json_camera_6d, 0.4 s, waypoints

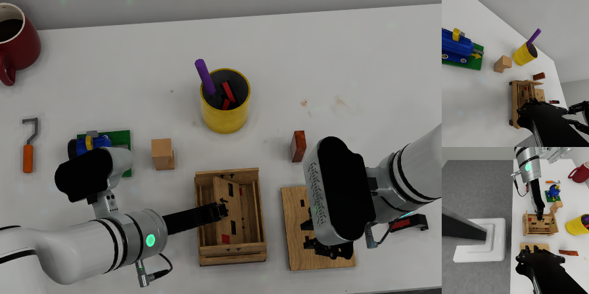R 118 113 696, -34 41 85, -8 -91 40, 18. L -4 90 749, 60 -6 80, 75 -30 -58, 4. Camera 795, 0 -39 -92
{"right": {"position": [0.118, 0.113, 0.696], "rotation": [-0.938, -0.067, -0.339, -0.081, -0.912, 0.403], "gripper": 0.018}, "left": {"position": [-0.004, 0.090, 0.749], "rotation": [-0.279, -0.951, 0.131, 0.754, -0.301, -0.584], "gripper": 0.004}}

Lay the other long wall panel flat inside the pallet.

{"right": {"position": [0.118, 0.113, 0.696], "rotation": [-0.938, -0.067, -0.340, -0.080, -0.912, 0.403], "gripper": 0.018}, "left": {"position": [-0.005, 0.094, 0.762], "rotation": [-0.324, -0.934, 0.155, 0.675, -0.342, -0.654], "gripper": 0.000}}
